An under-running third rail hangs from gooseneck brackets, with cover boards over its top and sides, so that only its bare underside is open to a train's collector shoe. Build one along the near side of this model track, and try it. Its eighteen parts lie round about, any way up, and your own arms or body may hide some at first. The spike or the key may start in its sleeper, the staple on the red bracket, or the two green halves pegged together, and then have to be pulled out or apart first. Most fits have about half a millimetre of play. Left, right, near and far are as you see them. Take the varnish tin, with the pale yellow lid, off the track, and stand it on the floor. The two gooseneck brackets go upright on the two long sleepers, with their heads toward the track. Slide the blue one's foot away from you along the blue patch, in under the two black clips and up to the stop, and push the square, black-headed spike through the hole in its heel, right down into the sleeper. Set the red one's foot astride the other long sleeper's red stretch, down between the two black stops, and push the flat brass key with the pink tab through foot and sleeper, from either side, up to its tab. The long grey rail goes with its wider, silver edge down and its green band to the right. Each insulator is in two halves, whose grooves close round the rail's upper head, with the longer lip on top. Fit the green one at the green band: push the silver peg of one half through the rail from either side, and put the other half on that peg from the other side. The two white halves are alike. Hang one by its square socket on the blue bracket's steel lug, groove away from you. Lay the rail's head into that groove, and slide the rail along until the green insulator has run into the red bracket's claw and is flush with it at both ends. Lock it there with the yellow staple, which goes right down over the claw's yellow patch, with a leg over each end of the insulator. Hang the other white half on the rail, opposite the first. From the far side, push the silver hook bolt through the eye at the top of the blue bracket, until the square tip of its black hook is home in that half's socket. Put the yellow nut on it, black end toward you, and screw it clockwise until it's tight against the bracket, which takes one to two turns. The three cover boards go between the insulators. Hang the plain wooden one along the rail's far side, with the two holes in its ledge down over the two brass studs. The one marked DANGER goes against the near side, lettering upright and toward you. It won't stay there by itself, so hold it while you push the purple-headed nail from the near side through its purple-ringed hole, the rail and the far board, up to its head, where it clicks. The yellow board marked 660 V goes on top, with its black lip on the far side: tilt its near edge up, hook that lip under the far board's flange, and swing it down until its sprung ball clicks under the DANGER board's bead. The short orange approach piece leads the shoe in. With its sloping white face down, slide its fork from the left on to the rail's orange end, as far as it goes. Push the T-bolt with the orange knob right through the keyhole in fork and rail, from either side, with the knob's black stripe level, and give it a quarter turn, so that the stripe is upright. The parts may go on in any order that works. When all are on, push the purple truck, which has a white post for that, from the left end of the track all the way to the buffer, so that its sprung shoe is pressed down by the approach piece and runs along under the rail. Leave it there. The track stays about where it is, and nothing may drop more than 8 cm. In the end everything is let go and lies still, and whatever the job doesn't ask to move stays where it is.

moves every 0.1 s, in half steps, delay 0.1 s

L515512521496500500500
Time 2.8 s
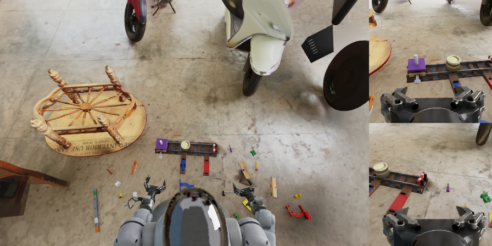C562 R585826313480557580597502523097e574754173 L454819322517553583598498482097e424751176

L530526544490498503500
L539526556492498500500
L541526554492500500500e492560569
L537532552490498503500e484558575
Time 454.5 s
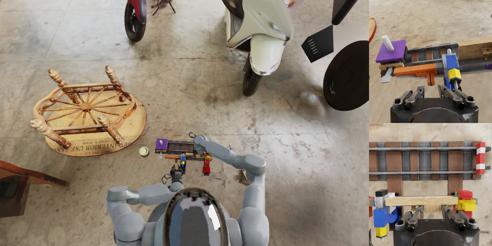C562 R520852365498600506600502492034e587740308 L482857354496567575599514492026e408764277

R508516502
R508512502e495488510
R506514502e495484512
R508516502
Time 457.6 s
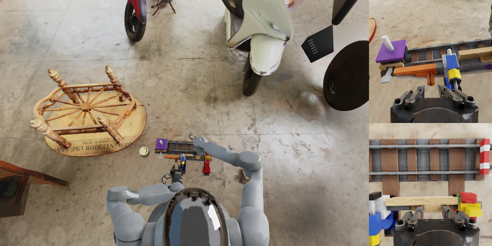C562 R520859365499600506600501492034e583736312 L482857354496567575599514492026e408764277

R506502502502502500508
R510502501
R510502501
R508502502
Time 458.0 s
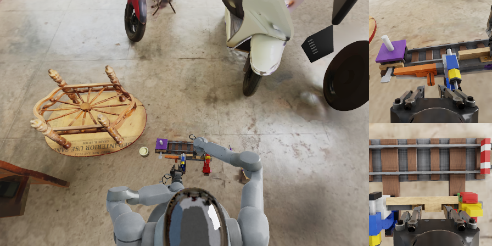C562 R520859364499600506600502492042e583736312 L482857354496567575599514492026e408764277

R508500504
R508500504
R508500504
R508500504
R508500504
R506500502
R504500502
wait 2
R510456503504496502500
R518408505508492506500
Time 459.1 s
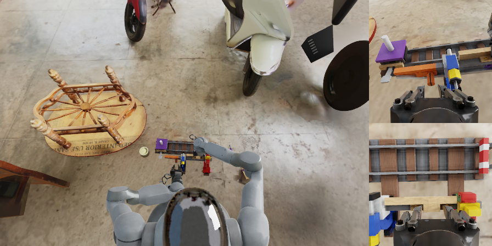C562 R521857364499600507600502493042e588734311 L482857354496567575599514492026e408764277

R537388516519486513500
R551394515525482519500
R572436498521484511522
R578468490514486505522
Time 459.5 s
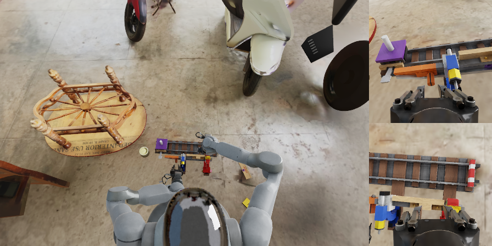C562 R530836368488597522599511505049e606724305 L482857354496567575599514492026e408764277

R575486484510484501515
R552490491506492500500
R550504489504494498500
R555514485506490498500e529476478
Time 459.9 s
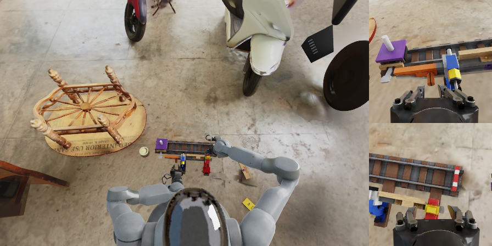C562 R541834365485595526598512514064e617719298 L482857354496567575599514492026e408764277

R577520480506490494500e533472474
R557514485504494494500
R549520483502494496500
R555524485504492496500
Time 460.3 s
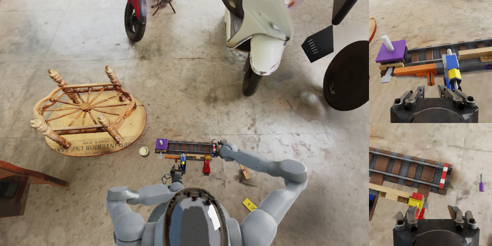C562 R552838362486595529597508521064e622716293 L482857354496567575599514492026e408764277

R573530478502492492500
R551522483500496494500e510484491
R547524485502496494500e506484496
R557528485504492492500
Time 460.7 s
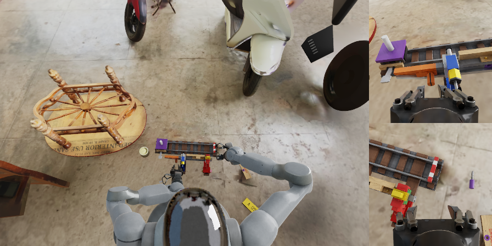C562 R563842359488595530597504525064e625714290 L482857354496567575599514492026e408764277

R571536476501492490500
R551526485502498494500
R549526485500498494500
R555530483500494494500
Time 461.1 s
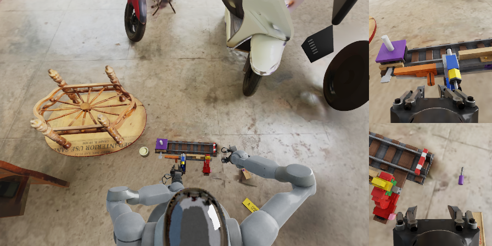C562 R573848356492595531595499530064e627714288 L482857354496567575599514492026e408764277

R571536478502494492500
R551526483500496494500
R549526483498498494500
R557528485500496494500
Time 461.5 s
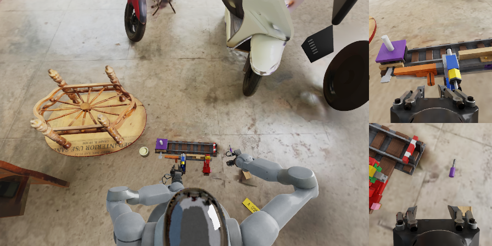C562 R583853353494595531594495533064e628714286 L482857354496567575599514492026e408764277

R571536478498496492500e502500496
R553526483498498494500e500496502
R549522487496498494500
R553526485494498494500
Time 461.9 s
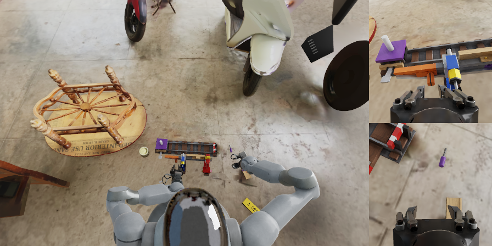C562 R594859349497596529593492536064e629714285 L482857354496567575599514492026e408764277

R569532480494498492500
R549524483494498496500
R545520486490502499500
R545518488488504499500
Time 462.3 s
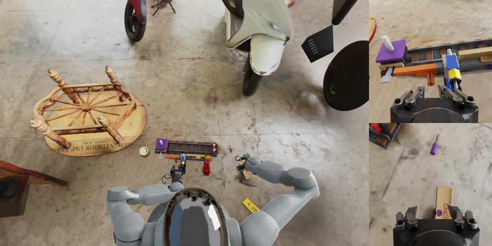C562 R604864346499597524593492537064e628715285 L482857354496567575599514492026e408764277

R547518487488504497500
R537516488490504499500
R528512491492504498500
R522508493494502498500
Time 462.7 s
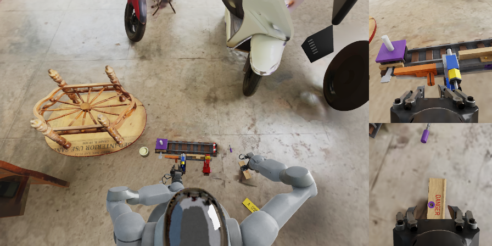C562 R612867343500599517594494534064e627716287 L482857354496567575599514492026e408764277

R516506493490504501500
R516506493488506503500e481496527
R516504497490506503500e480494529
R520502497490504501500
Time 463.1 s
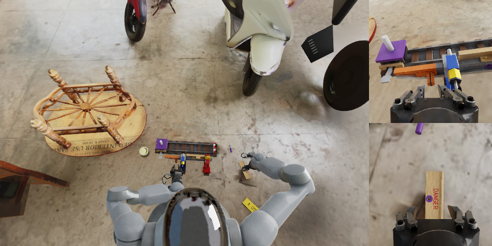C562 R614868342499599510595498531064e625716289 L482857354496567575599514492026e408764277

R518504493488504501500
R516504497490506501500
R510502499494504500500
R504500502e489496515
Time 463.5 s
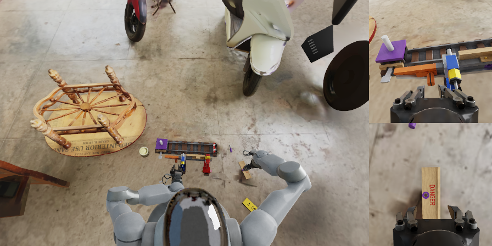C562 R617868341498600503596501528064e622717293 L482857354496567575599514492026e408764277

R502500500e491494513
hold
hold
hold
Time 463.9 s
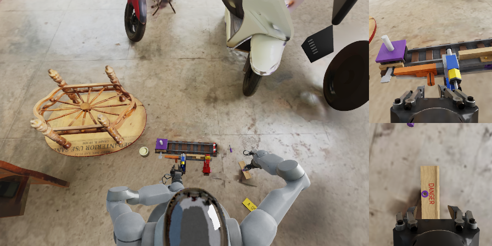C562 R617868341498600502596501528064e621717295 L482857354496567575599514492026e408764277

hold
R495524512
R491544519
R489548519
R493538518
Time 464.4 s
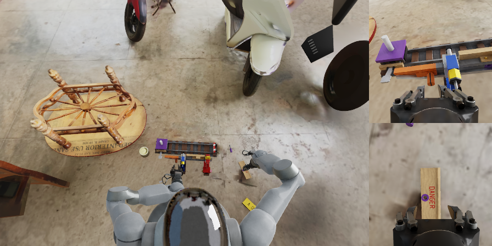C562 R616875343498600502596501528064e617722297 L482857354496567575599514492026e408764277

R497530514
R498526506e471522518
R498520504e473516517
R504518498
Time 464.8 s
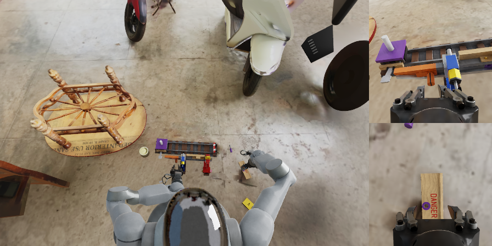C562 R615880345498600503596501527064e612727299 L482857354496567575599514492026e408764277

R502516498
R502516498
R500514500
R500512500
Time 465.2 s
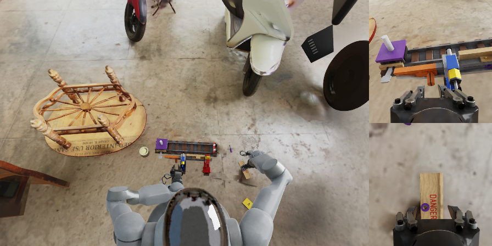C562 R616883345498600503596501528064e609730300 L482857354496567575599514492026e408764277

R498510500e484508509
R498506500498500498460e486504509
R502502498498498498460
R502500500500500500460
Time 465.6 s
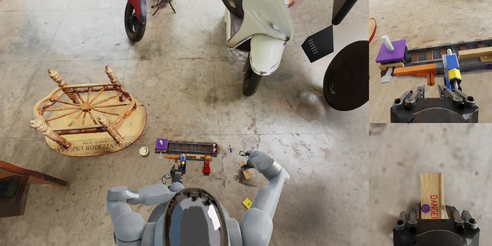C562 R615884345498600502596501528047e607731301 L482857354496567575599514492026e408764277

R502500498500500500460
R502500498500500500460
R502500498500500500460
hold
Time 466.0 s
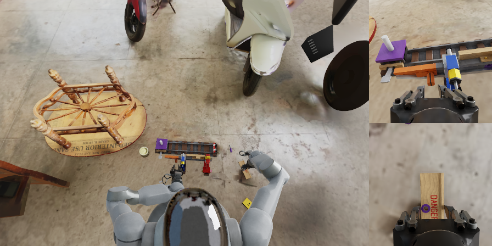C562 R615884345498600502596501528047e609729301 L482857354496567575599514492026e406762277

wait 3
R490458499502496500490 L506452494494510496514
R482414499504492500490 L509404489487520491514
R458424494508484502490 L516392495487526485510
R437462479508476502490 L524410491485526485500
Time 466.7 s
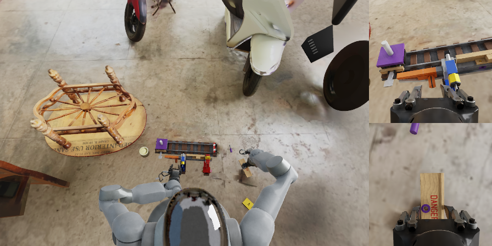C562 R613872348500600508594498534047e613719301 L483845353508572569597508479039e398755278

R436486469504478502490 L515438489487518489500e453460488
R439484483508476502490 L516448493487518487500e459464486
R437482487510472501490 L515460485481522485500
R449488483506480502490 L506468496489516491500
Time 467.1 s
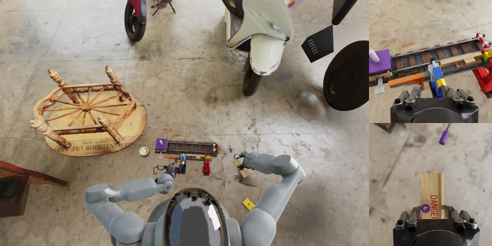C562 R599868343497599513586496551047e616712300 L486835349525579556593496464040e388746277

R449488485508478502490 L508472496489516491500
R441484487512470499490 L513482481479524487500
R451490487506480502490 L502482498487514491500
R449490485506480502490e508498494 L502488500487512491500
